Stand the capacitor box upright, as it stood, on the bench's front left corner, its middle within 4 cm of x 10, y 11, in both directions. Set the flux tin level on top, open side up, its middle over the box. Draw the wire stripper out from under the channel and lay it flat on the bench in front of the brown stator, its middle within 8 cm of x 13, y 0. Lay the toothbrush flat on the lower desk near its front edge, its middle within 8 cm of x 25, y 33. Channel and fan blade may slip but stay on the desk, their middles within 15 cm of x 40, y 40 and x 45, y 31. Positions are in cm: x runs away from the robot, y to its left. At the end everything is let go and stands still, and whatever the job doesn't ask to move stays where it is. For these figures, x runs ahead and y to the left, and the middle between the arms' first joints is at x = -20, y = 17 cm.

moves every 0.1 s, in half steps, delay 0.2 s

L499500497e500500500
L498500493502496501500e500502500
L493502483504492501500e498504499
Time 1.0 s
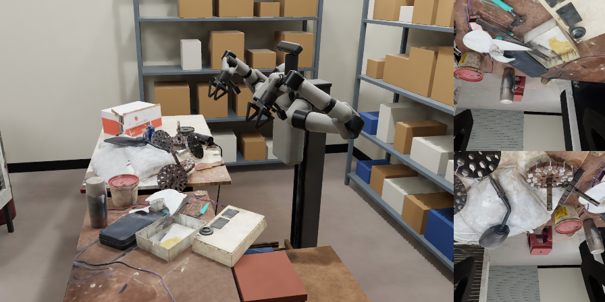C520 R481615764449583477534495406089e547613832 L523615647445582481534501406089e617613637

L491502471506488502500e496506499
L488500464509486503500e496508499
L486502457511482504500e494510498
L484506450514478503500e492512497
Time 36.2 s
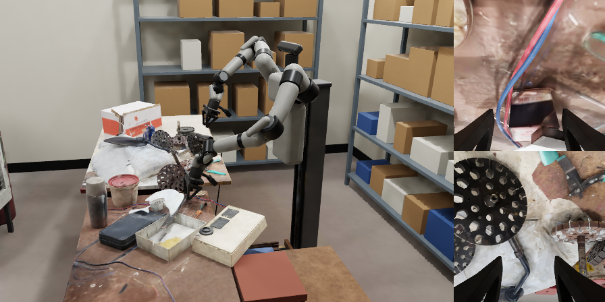C520 R472654773465593487534500406043e543559824 L455706673465593487534500406055e542617647

L484498490
L484498490
L489498490
L489498490
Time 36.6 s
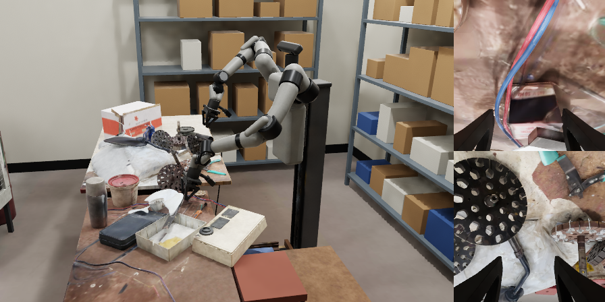C520 R472654773465593487534500406043e543559824 L452706673465593487533500406055e540617648

L491498490
L493498491500498500460
L496496492500498500460
L496496494500498500460
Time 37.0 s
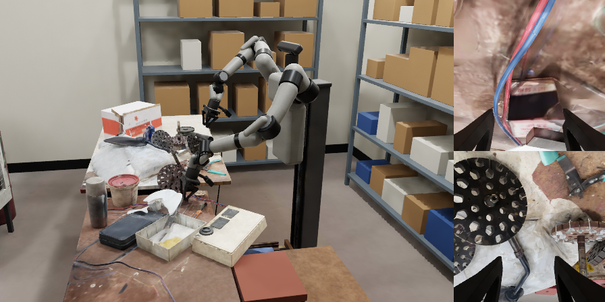C520 R472654773465593487534500406043e543559824 L451706672465593487533500406048e539617649

L498498495500498500468
L498498495500498500468
L498498495499498502468
L498498495
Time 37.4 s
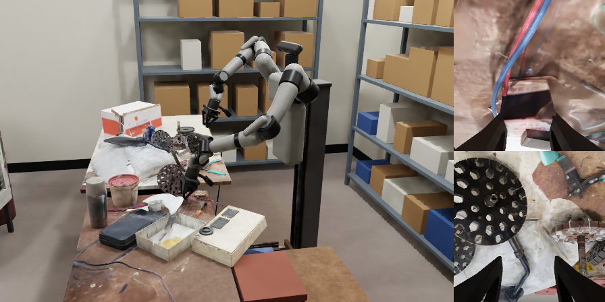C520 R472654773465593487534500406043e543559824 L451706672465593487533500406032e540617649

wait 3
L513492500
L527484501
L534474506
L535472510
L529466521
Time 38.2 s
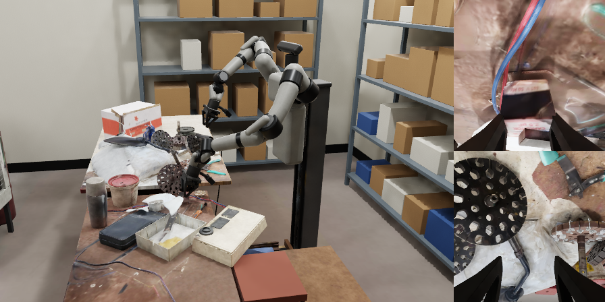C520 R472654773465593487534500406043e543559824 L453703672464592487534500406032e542615647

L524466528
L526470533
L528470535
L521466525
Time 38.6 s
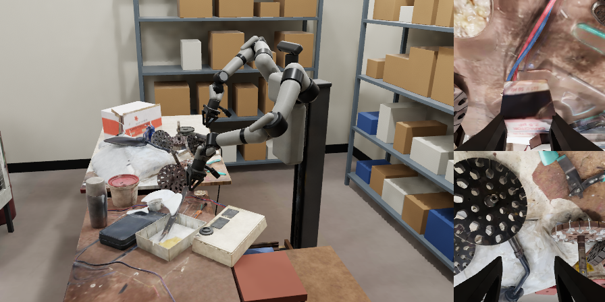C520 R472654773465593487534500406043e543559824 L458697675464592487534500406032e545612643

L514462516
L508478503
L506494500
L506506500
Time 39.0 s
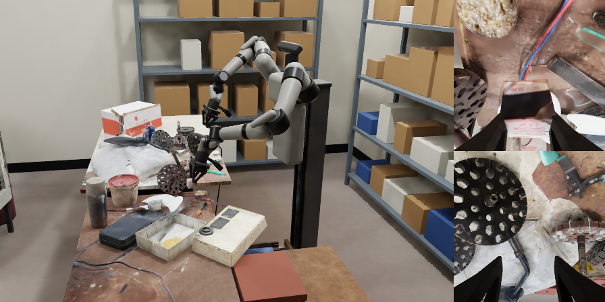C520 R472654773465593487534500406043e543559824 L461690681464592487534500406032e547609640

L506506502
L507506505
L507504505
L506506502
L503504503
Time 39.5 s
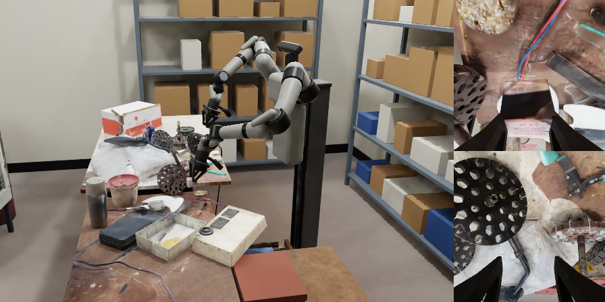C520 R472654773465593487534500406043e543559824 L461689680464592487534500406032e547609640

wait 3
L512498515
L523496530
L534496546
L538496543
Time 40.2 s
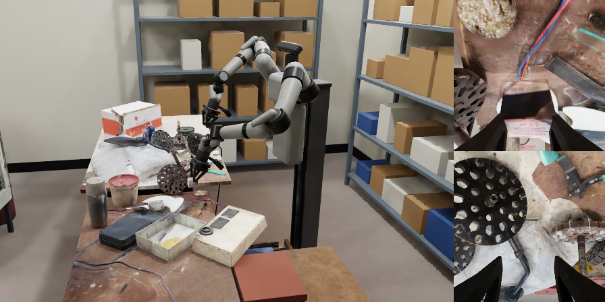C520 R472654773465593487534500406043e543559824 L463689682464592486534499406032e548609640

L541498545
L539498544
L539498546
L537496545
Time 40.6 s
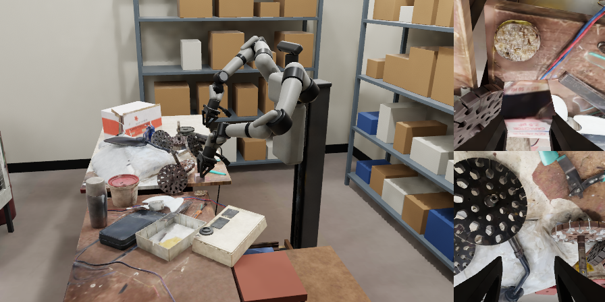C520 R472654773465593487534500406043e543559824 L470688692464592486534499406032e549609640

L537496545
L535494545
L534494546
L533494550
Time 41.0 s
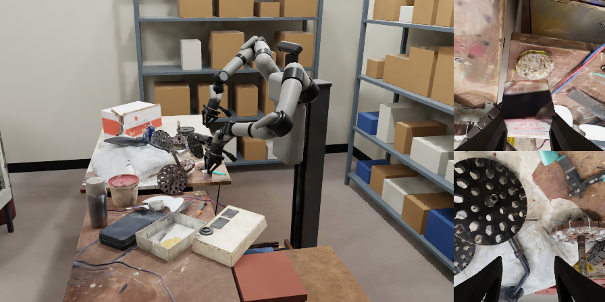C520 R472654773465593487534500406043e543559824 L478688700465593486535499406032e550611640

L535494551
L537494552
L530506547
L526518546
